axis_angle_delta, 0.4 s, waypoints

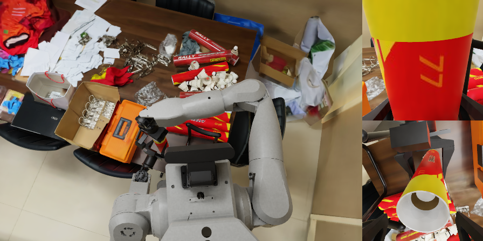R 345 159 395, -10 -11 -99, 62 77 -15, 77. L 343 152 249, 87 -49 -4, -49 -87 0, 67. Camera 42 51 1575, 30 -1 -95, -6 -100 -1

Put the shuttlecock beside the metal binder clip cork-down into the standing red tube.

right position: 0.8 -0.3 1.8; rotation: 0.39 0.46 -0.80 2.1; gripper: 8.3
left gripper: 6.0
